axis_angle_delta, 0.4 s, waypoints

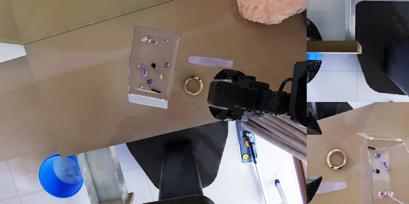R 189 -157 140, 6 40 -92, 93 -35 -9, 71. L -188 269 -34, 4 0 -100, -100 -5 -4, 31. Camera 294 -64 855, -13 10 -99, -21 -98 -8

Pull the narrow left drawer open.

right position: 0.0 0.0 0.0; gripper: 7.2
left position: -0.5 -0.1 0.1; rotation: -0.20 0.96 0.19 0.3; gripper: 2.8
